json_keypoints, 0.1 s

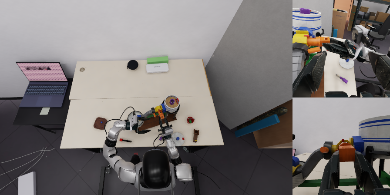R 315 -58 207, 89 26 37, 28 -96 -1, 22. L 259 32 246, 5 -99 -10, -99 -7 16, 69. Camera 20 39 1116, 44 0 -90, -2 -100 -1
{"right": {"points": [207.8, -89.3, 163.5, 309.0, -38.0, 207.7, 320.9, -78.2, 207.2]}, "left": {"points": [252.7, 151.7, 257.5, 214.7, 29.5, 252.9, 302.9, 35.3, 239.0]}}

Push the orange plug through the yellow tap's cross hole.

{"right": {"points": [210.7, -88.7, 163.1, 313.3, -42.8, 207.5, 321.9, -71.0, 207.1]}, "left": {"points": [252.8, 151.6, 257.5, 214.5, 29.4, 253.0, 303.0, 35.1, 239.1]}}
